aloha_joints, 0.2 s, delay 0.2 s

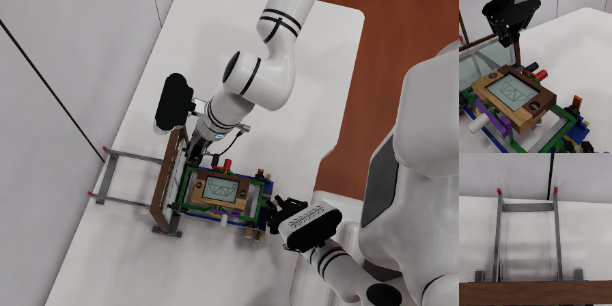R joints 81 94 29 81 61 -68 -99, 397 -41 122, 34 3 -94, 9 -100 0, 14. L joints -42 -103 22 -116 37 79 74, 207 4 73, 55 -53 -64, -69 -72 0, 13. Camera 227 260 949, 11 -36 -93, -96 -29 0
[-0.736, -1.799, 0.386, -2.031, 0.645, 1.387, 1.285, 0.21, 1.408, 1.644, 0.513, 1.418, 1.072, -1.192, -1.721, 0.23]

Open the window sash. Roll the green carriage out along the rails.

[-0.736, -1.799, 0.386, -2.031, 0.645, 1.387, 1.285, 0.11, 1.424, 1.626, 0.527, 1.435, 1.092, -1.213, -1.721, 0.11]
